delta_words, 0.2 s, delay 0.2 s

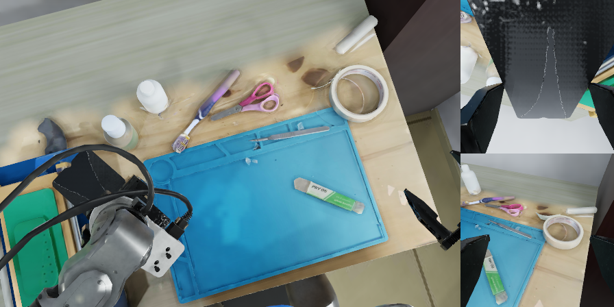R 275 589 82, -59 28 75, 79 1 62, 82. L -157 598 44, -30 91 27, -65 1 -76, 71. Camera 760, 0 98 19, 100 0 0

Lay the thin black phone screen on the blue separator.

R right 1 down 29 away 48 tipnear 7 cw 2 tipright 5 close 25 L left 42 up 5 near 11 cw 13 tipleft 1 close 40
